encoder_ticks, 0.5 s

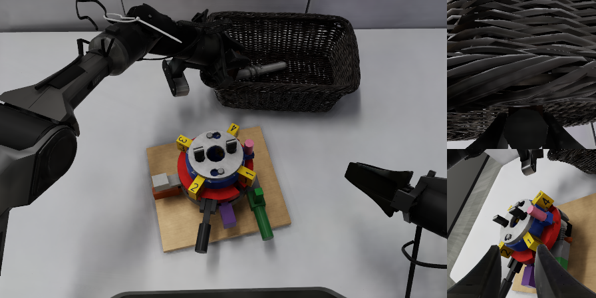R joints -14 63 -18 91 64 -77, 235 -173 207, 58 77 -26, 40 -54 -74, 23. L joints -20 137 -115 -56 40 -89, 523 -29 105, 34 -70 -62, 93 34 13, 20. Camera -9 9 698, 50 -1 -87, -1 -100 1
1885,2760,1845,3088,2775,1175,23,1817,3604,745,1416,2505,1033,20

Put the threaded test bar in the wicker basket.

1885,2760,1845,3088,2775,1175,24,1821,3600,747,1421,2514,1022,46
